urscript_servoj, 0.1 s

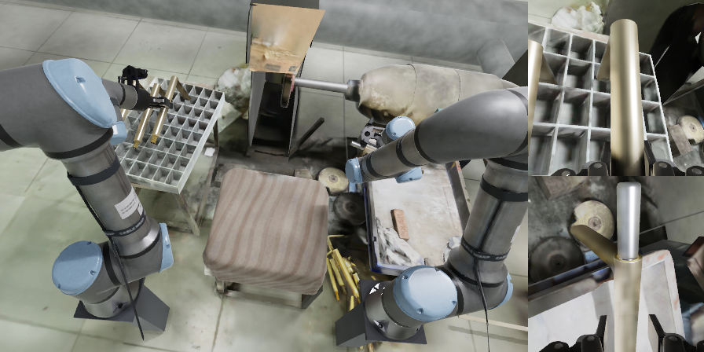R joints -75 -116 -128 -2 74 -60, 588 -459 110, 44 -17 -88, 83 -28 47, 39. L joints -65 -105 -125 -14 52 21, 623 365 248, 58 -40 -71, -21 -91 35, 28. Camera -198 -26 1033, 57 2 -82, 6 -100 3
servoj([-1.3174, -2.0314, -2.2343, -0.0344, 1.2904, -1.0464]) # right
rq_move(142) # right
servoj([-1.1264, -1.8315, -2.1737, -0.2498, 0.9121, 0.3662]) # left
rq_move(173) # left

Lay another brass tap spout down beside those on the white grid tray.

servoj([-1.3228, -2.0792, -2.2139, -0.0082, 1.2837, -1.0478]) # right
rq_move(140) # right
servoj([-1.1396, -1.8781, -2.1594, -0.2238, 0.9171, 0.3631]) # left
rq_move(255) # left
